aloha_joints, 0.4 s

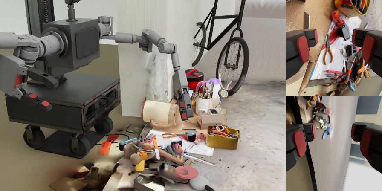R joints -24 -20 38 115 -141 -122 -142, 171 -498 411, 93 2 -36, 36 2 93, 106. L joints 3 76 15 -54 -106 44 -63, 677 143 117, 34 -42 -84, 34 -78 53, 106. Camera 1026 -1619 904, -32 88 -34, 94 34 0
[0.055, 1.320, 0.266, -0.940, -1.852, 0.762, -1.101, 1.00, -0.419, -0.355, 0.665, 1.999, -2.455, -2.135, -2.482, 1.00]

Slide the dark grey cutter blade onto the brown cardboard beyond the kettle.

[-0.043, 1.305, 0.308, -1.096, -1.781, 0.784, -1.290, 1.00, -0.419, -0.355, 0.665, 1.999, -2.455, -2.135, -2.482, 1.00]
